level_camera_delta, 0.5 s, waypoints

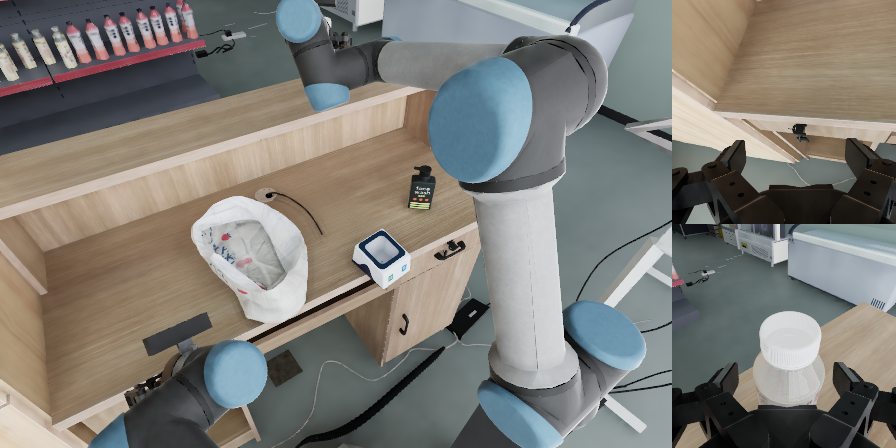R -32 385 978, 12 49 86, 99 0 -13, 85. L -292 677 298, -61 73 30, 69 30 66, 85. Camera 777, 0 71 70, 100 0 0

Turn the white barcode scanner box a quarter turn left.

R497486463498504503501 L500500500500500500501
